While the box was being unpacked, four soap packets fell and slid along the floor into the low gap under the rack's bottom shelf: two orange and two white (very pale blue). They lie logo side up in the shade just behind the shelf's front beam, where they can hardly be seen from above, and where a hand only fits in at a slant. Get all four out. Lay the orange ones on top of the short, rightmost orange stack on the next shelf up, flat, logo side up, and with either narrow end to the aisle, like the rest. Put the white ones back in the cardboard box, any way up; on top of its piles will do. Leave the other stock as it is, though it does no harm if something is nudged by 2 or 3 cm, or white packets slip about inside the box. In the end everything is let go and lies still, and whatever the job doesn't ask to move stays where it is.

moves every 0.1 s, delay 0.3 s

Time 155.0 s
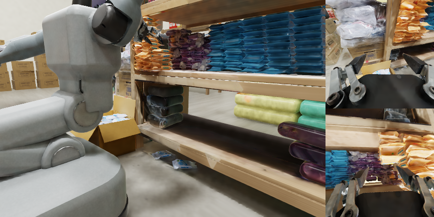C513 R494482540554555564423500564080e504401430 L393495595586531539542499409102e301504485

R501500500
hold
hold
hold
hold
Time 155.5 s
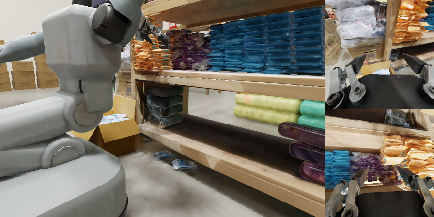C513 R495482536551556566421500561080e508404421 L393495595586531539542499409102e301503485

L504505498502501501500
L509510496504502502500
L521524490508505504500e499489490
L530534485512507506500e499491489
L539548478514509508500
L546552475517511508500
L550554472518513508500
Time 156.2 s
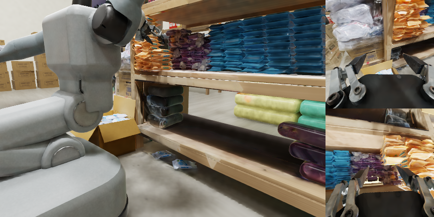C513 R495482536551556565421500561080e508404421 L398501594587531539538510408102e301503483

L551553472518513508500
L551552472518512508500
L551552471518513508500
L550553471519514508500
L549553472519514509500
